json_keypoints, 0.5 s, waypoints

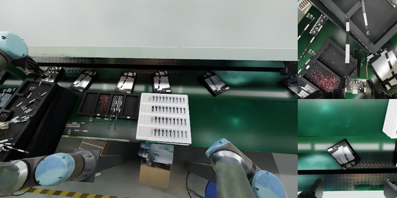R 373 -469 543, 46 0 -89, 0 100 1, 88. L 433 633 401, 9 2 -100, 80 60 8, 33. Camera 80 5 886, 43 7 -90, 7 -100 -4
{"right": {"points": [318.5, -469.3, 649.9, 373.1, -522.7, 542.9, 373.6, -415.1, 543.5]}, "left": {"points": [423.0, 630.7, 520.1, 454.4, 648.5, 402.7, 412.5, 617.0, 398.5]}}

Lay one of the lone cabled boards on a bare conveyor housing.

{"left": {"points": [429.1, 481.3, 482.2, 477.9, 485.0, 370.6, 436.7, 478.9, 360.5]}}
